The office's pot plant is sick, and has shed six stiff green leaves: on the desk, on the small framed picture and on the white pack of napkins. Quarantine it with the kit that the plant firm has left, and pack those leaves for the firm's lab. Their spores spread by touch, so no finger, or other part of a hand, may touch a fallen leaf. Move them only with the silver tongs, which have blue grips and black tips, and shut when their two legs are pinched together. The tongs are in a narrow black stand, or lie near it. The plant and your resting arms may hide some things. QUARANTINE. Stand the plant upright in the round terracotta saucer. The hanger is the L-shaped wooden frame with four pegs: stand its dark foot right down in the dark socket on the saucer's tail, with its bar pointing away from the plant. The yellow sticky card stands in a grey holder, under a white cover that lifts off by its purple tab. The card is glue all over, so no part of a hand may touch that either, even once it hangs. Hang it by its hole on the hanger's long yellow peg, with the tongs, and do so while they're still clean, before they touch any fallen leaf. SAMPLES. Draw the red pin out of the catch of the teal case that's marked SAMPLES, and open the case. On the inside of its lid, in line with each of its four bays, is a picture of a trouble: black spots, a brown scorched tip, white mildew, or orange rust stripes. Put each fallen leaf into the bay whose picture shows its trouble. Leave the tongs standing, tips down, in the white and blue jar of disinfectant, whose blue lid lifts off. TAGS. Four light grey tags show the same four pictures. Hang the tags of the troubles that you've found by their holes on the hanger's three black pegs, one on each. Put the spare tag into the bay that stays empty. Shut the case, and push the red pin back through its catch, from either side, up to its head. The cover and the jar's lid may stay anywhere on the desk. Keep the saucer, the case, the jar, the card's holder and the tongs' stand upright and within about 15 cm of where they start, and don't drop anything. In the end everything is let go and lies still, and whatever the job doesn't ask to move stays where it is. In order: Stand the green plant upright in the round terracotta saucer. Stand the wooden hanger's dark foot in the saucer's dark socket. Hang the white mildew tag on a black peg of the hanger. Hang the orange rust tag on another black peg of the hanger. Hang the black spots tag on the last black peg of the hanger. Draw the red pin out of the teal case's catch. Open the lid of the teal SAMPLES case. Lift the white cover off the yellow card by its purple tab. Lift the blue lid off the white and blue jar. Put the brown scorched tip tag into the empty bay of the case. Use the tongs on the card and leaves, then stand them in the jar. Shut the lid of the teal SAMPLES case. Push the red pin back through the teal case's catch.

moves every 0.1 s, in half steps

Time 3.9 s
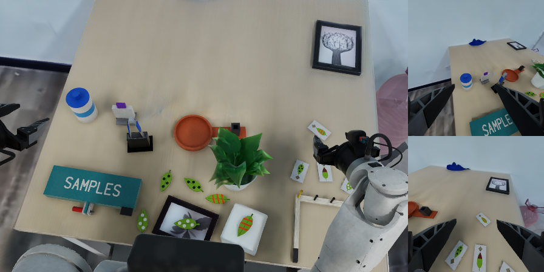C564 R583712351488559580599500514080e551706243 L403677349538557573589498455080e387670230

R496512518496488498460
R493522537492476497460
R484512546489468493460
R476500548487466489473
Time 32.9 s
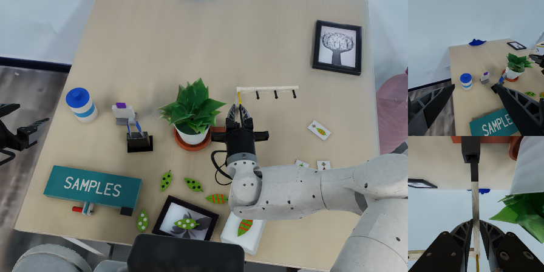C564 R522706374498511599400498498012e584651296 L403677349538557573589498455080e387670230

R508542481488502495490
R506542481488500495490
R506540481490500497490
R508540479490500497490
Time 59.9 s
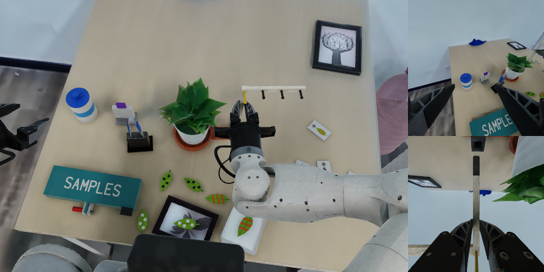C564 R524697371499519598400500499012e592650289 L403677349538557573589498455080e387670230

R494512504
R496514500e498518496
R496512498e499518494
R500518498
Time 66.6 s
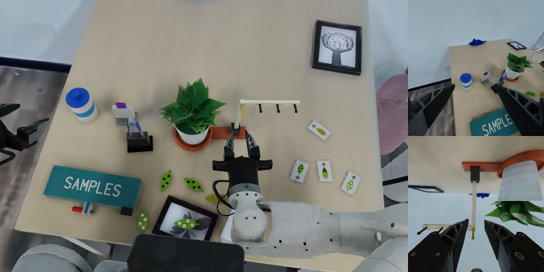C564 R523709354499516599400500499031e594667277 L403677349538557573589498455080e387670230

R503500494e504512482
Re505512484
R504504496
hold
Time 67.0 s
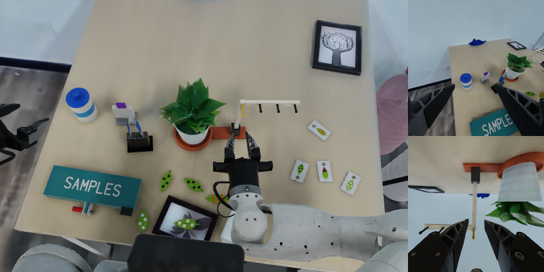C564 R524709354499516599400500499031e595668275 L403677349538557573589498455080e387670230

hold
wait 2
R524506496488504503500
R545512490474506506500
R561508489470510506500
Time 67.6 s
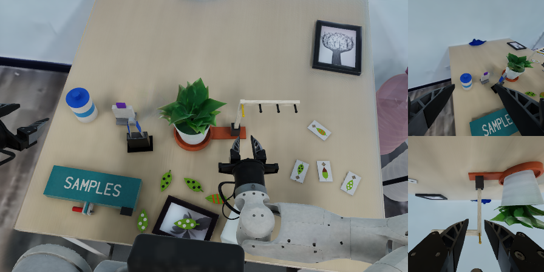C564 R529712352501529596400497502031e599665272 L403677349538557573589498455080e387670230

R569506490470512506500
R569510488470512506500e538466455
R571510488472512504500e534468453
R569518484470514506500
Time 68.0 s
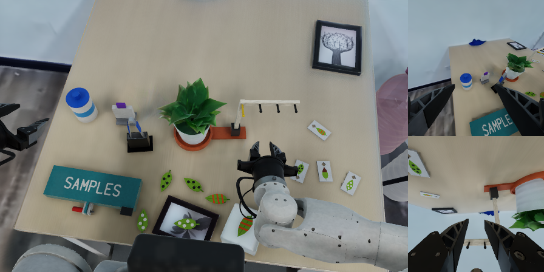C564 R542715349506550586401493511031e606657264 L403677349538557573589498455080e387670230

R569518484472514506500
R567512488474514506500
R569516488474514504500
R567514490476514506520
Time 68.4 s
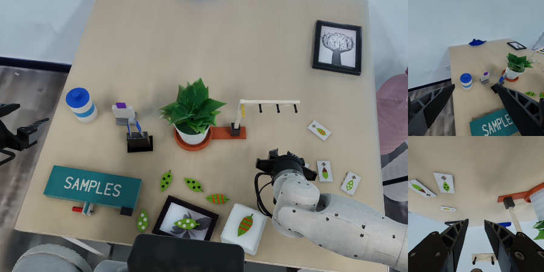C564 R554720345511568573403492522035e610651258 L403677349538557573589498455080e387670230

R569516488476514506520
R569516488476514504511
R569516488476514504500
R567516488478514506500
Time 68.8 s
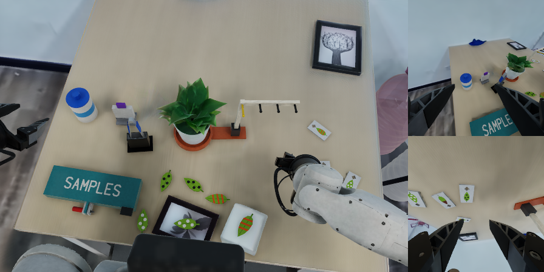C564 R567724342513581558406493532050e612646253 L403677349538557573589498455080e387670230

R567516488478514506500
R567518488478514506500
R567518488480514506500
R567518486480512506500
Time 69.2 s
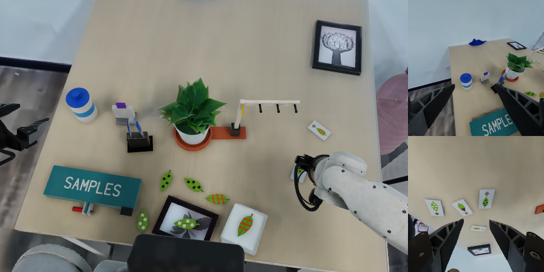C564 R578728338514589544409494540050e613644250 L403677349538557573589498455080e387670230

R567518486480512506500
R567516488482512505500
R565516487482512505500
R565516487482510505500
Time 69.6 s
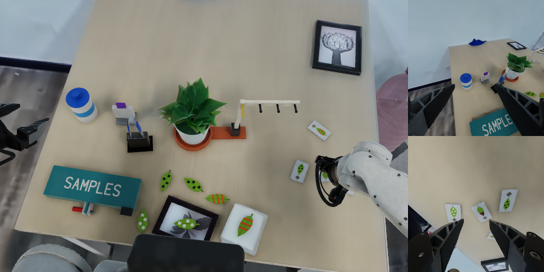C564 R592733334512595528412497548050e614643248 L403677349538557573589498455080e387670230

R557514489484508505500
R542508494490508503500
R532506495494506502500
R528506494492504503500
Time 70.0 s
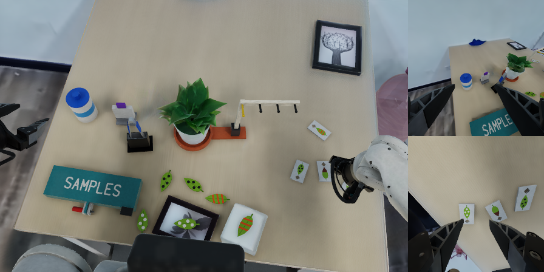C564 R600735332510598519415499552050e614642248 L403677349538557573589498455080e387670230

R526506496492504503500
R522504498e498512500
R514504499498502502500e500510498
R509520485494502501500
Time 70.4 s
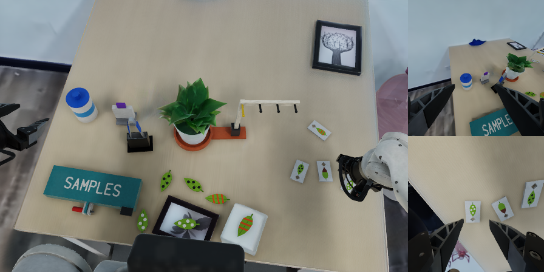C564 R604736332510598517416499554050e613644248 L403677349538557573589498455080e387670230

R505518492
R502512500
R502514498498500502500
R504514498
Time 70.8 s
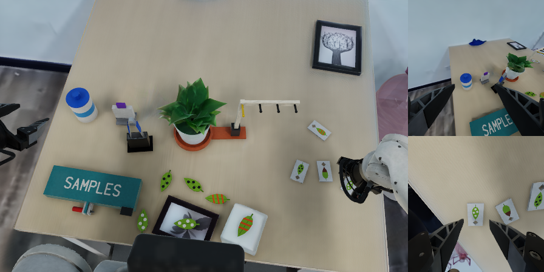C564 R605738331509598515416500554050e613644249 L403677349538557573589498455080e387670230

R502512498
R500508500
R498504500
hold
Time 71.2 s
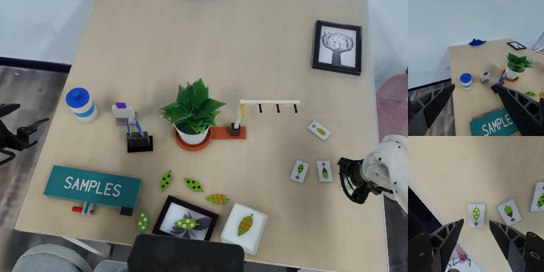C564 R606739331509598515416500554050e613645249 L403677349538557573589498455080e387670230

hold
R498514500
R498524500
R498528500
R498524500
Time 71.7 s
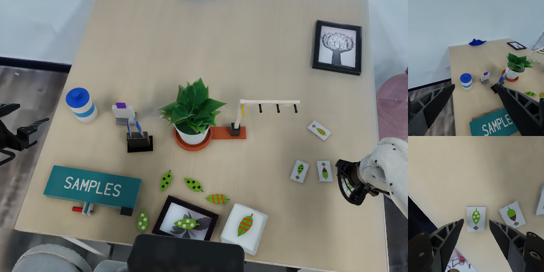C564 R605743331509598515416499554050e613646250 L403677349538557573589498455080e387670230

R498520500
R500516498
R500512500
R500508500
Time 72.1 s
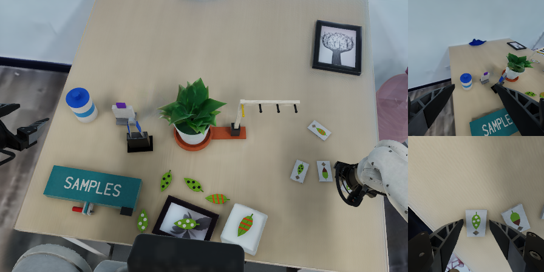C564 R605746331509598515416500554050e612647251 L403677349538557573589498455080e387670230

R500506500
hold
R500502500498500500494
R500500502498500500494
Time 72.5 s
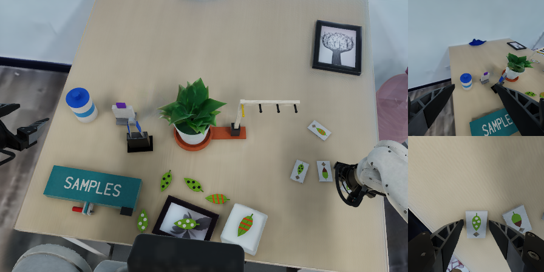C564 R605746331509599514416500554047e612647251 L403677349538557573589498455080e387670230

R500500502500500500488
R500500500500500500488
R500500500500500500488
R500500500500500500488
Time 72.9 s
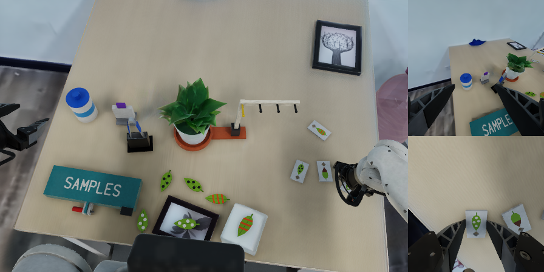C564 R605746331509599515416500554037e612647252 L403677349538557573589498455080e387670230

R500500500500500500494
R500500500500500500494
R500488500500500500494
R500476500500500500504
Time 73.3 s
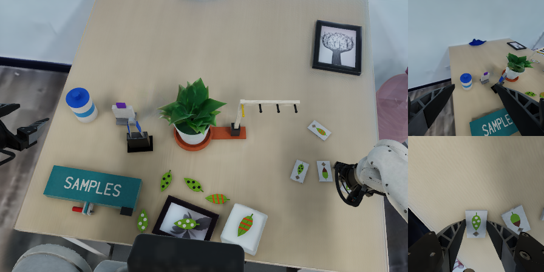C564 R605745331509599514416500554037e612647251 L403677349538557573589498455080e387670230

R502466502
R504464502
R504478504
R502492504
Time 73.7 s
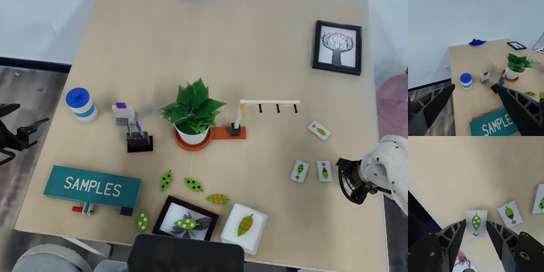C564 R605741331509599514416500554037e613645249 L403677349538557573589498455080e387670230

hold
hold
R481488508512496499500
R459476515524490498500
R447472514528486498500
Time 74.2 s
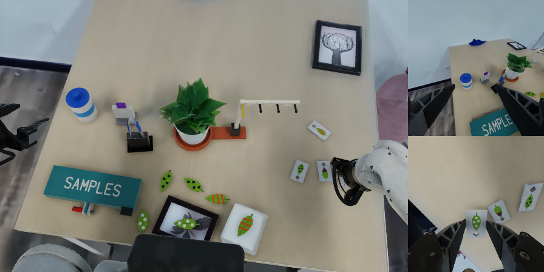C564 R600737334509596526413495549037e614644247 L403677349538557573589498455080e387670230

R445472515530488497500
R443474513532488497500
R443474513530486497500
R443474511530486495500
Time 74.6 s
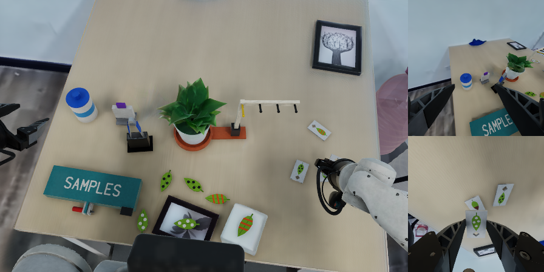C564 R588731339508587549409486539037e614642242 L403677349538557573589498455080e387670230

R443474515532488495500
R441476511530488495500
R441476513530488495500
R437476513530488495500
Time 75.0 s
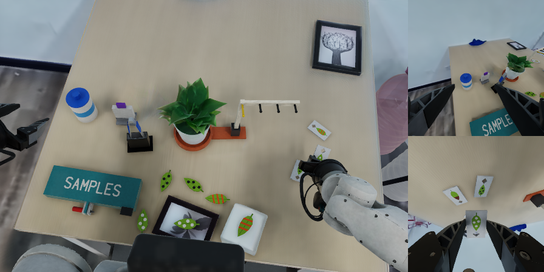C564 R577724343507572569405483527037e614642241 L403677349538557573589498455080e387670230

R435476513530488494500
R435476513532488493500
R433476516532488493500
R433478514530488494500
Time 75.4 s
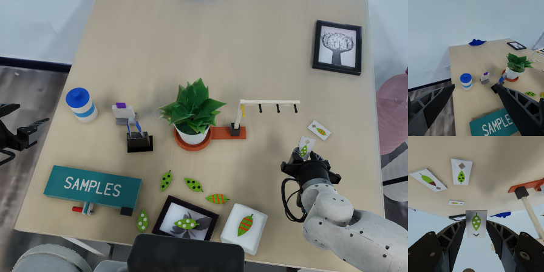C564 R565717347505552585403484516037e613647245 L403677349538557573589498455080e387670230

R431476516530490494500
R433478516530492494500
R431476516532490493500e480558526
R431478516531490491500e476562524
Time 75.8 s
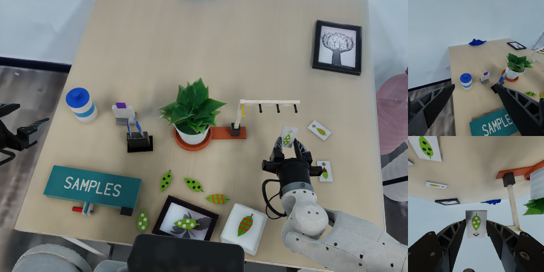C564 R553710351502529596401488506037e610656251 L403677349538557573589498455080e387670230

R435486510530494494500
R435484511528494494500
R441482513526494494500
R457488512518496497500
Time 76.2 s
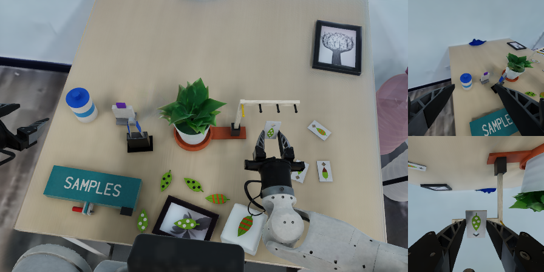C564 R542706354500509600400493501037e605666257 L403677349538557573589498455080e387670230

R467492513514496497500
R471492514514498497500
R477494512512498497500
R481496508508498499500
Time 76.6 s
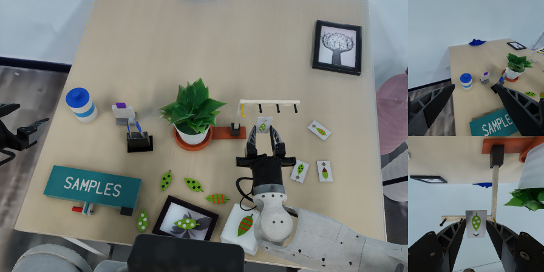C564 R538704356499500600400496499037e602670260 L403677349538557573589498455080e387670230

R491500509
R493502511
R497500512
R497498514
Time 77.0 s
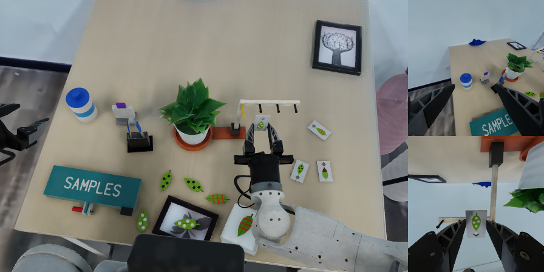C564 R537704358499500600400496499037e601671261 L403677349538557573589498455080e387670230

R497498514
R497498514
R497500510
R498498504
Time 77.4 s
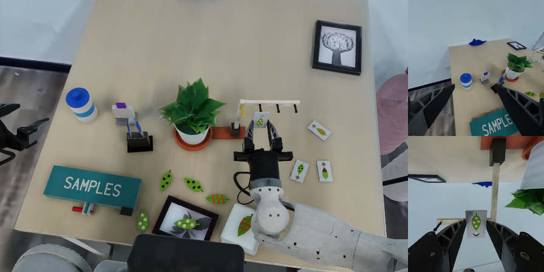C564 R536704360499500600400496499037e600672262 L403677349538557573589498455080e387670230

hold
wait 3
R500500504502500498500
R501500506
R499500506
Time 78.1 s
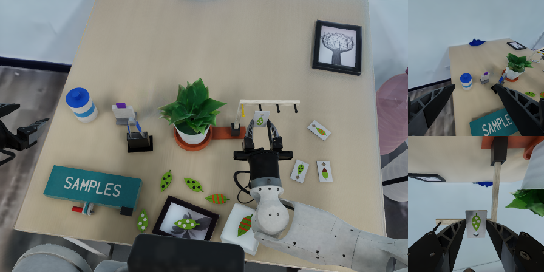C564 R536704361499499600400497499037e600672263 L403677349538557573589498455080e387670230

R499500506
R499502506
R501500506
R499500506
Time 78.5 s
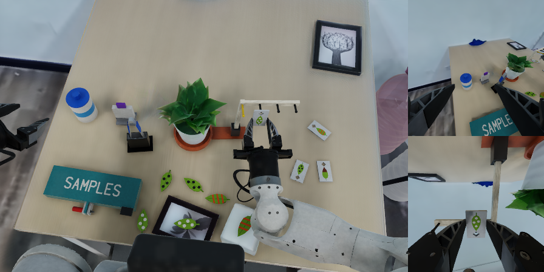C564 R536704362499499600400497499037e599672263 L403677349538557573589498455080e387670230

R501500506
R499502506
R499502508
R499500510
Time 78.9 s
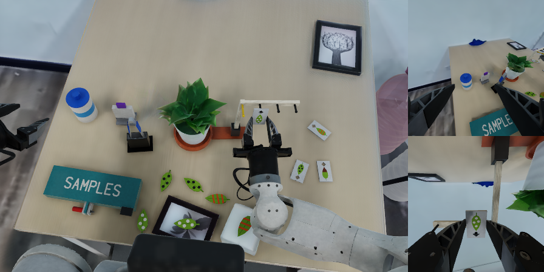C564 R536705363499499600400497499037e599672264 L403677349538557573589498455080e387670230

R501500512
R501500510
R499500506
hold
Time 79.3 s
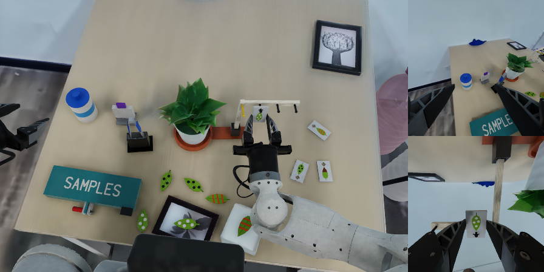C564 R536705365499499600400497499037e598672265 L403677349538557573589498455080e387670230

hold
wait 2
R500502502
R500506504
R500506504
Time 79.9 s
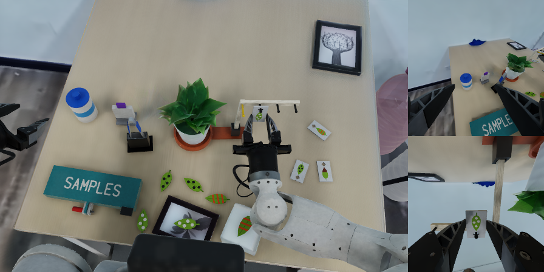C564 R536705365499499600400497499037e598673265 L403677349538557573589498455080e387670230

R500504502
hold
R500502502
R500502500500498500514
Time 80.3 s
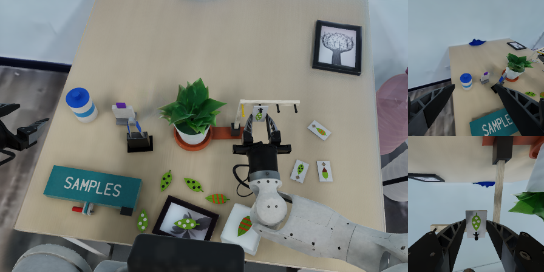C564 R536706366498499600400497498039e598673265 L403677349538557573589498455080e387670230

R500502500500498500508
hold
hold
hold
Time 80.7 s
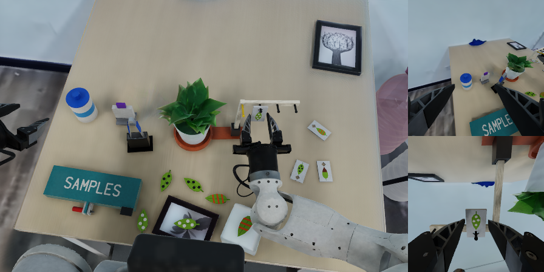C564 R536706366498499600400497498045e598673265 L403677349538557573589498455080e387670230

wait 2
R501498486
R500496472
R499498464
R499500470
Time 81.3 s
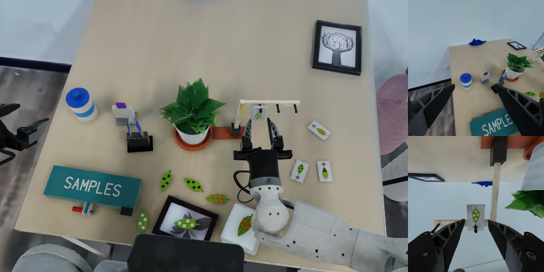C564 R536705361498498600400497498045e599672263 L403677349538557573589498455080e387670230

R502502476
R501500484
R501502486
R499500486
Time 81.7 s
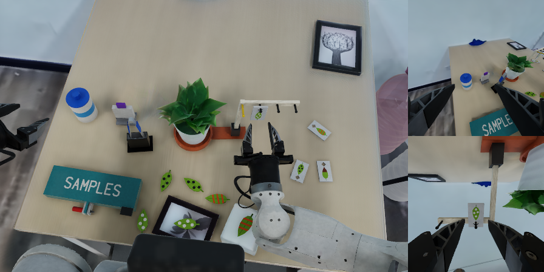C564 R536705358498499600400497498045e600672261 L403677349538557573589498455080e387670230

R499500486
R499500486
R501500486
R501502486
